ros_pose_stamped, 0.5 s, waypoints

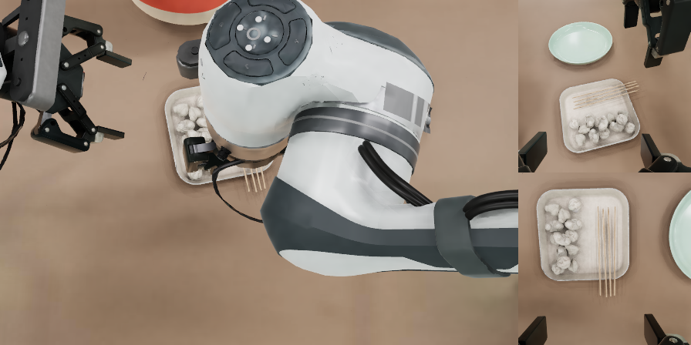R 150 -23 159, 0 -1 -100, 21 -98 1, 89. L 220 132 175, -3 -71 -71, -100 5 0, 89. Camera 1 -1 858, 19 -5 -98, 0 -100 5
right_pose: {position: {x: 0.1503, y: -0.0230, z: 0.1585}, orientation: {x: 0.994, y: 0.106, z: -0.003, w: 0.005}}
right_gripper: {position: 0.0888}
left_pose: {position: {x: 0.2199, y: 0.1316, z: 0.1754}, orientation: {x: 0.636, y: -0.670, z: 0.265, w: 0.277}}
left_gripper: {position: 0.0888}

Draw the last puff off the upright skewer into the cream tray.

right_pose: {position: {x: 0.1488, y: -0.0243, z: 0.1609}, orientation: {x: 0.995, y: 0.105, z: -0.002, w: 0.000}}
right_gripper: {position: 0.0886}
left_pose: {position: {x: 0.2198, y: 0.1321, z: 0.1753}, orientation: {x: 0.637, y: -0.669, z: 0.266, w: 0.276}}
